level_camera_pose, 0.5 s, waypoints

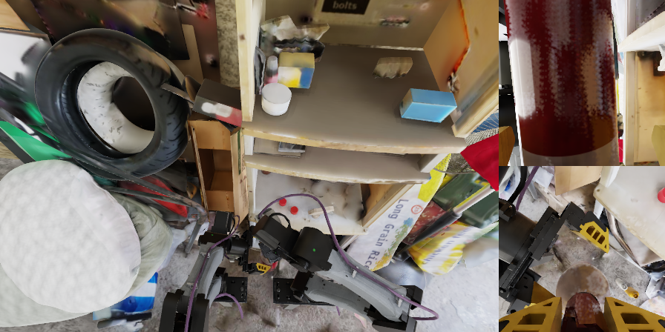R 53 767 224, -24 90 37, 87 2 50, 25. L 47 879 224, 93 36 -6, 7 -1 100, 92. Camera 1482, -1 84 54, 100 1 0
R513692306476590537587502550025 L512720306593536494507499600092

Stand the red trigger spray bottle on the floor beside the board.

R528691307474589539584500555000 L511722306592539495506500600093
